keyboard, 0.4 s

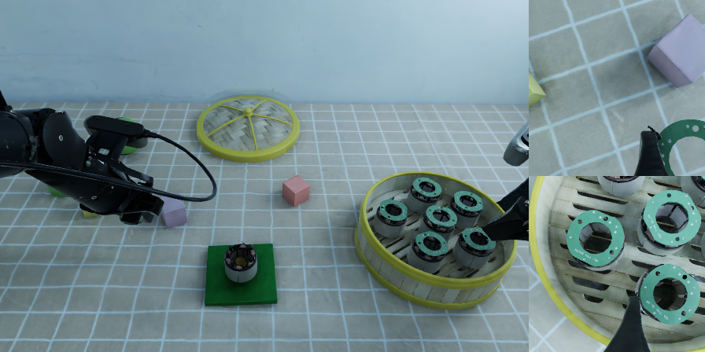R 312 391 362, -37 87 32, 67 2 74, 58. L -185 431 409, 16 89 42, 94 -1 -35, 40. Camera 514, 0 67 75, 100 -1 0

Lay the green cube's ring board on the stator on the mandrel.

L> d47 r3 s34 e5 x6
